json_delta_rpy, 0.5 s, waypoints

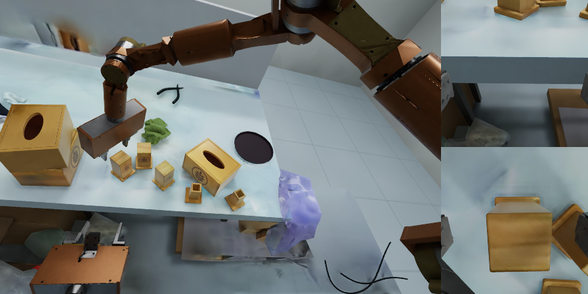R 758 -8 114, 15 9 -98, 56 -83 1, 62. L 570 46 34, 87 -32 -37, -34 -94 0, 70. Base. Head -27 53. Camera 332 -19 642, 52 -43 -74, -38 -89 26

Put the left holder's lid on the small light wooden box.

{"right": {"position": {"x": -2.4, "y": -4.2, "z": -42.3}, "rotation": {"roll": -0.1, "pitch": 0.2, "yaw": 0.0}, "grip": 0.73}, "head": {"pan": 0.1, "tilt": 0.0}}
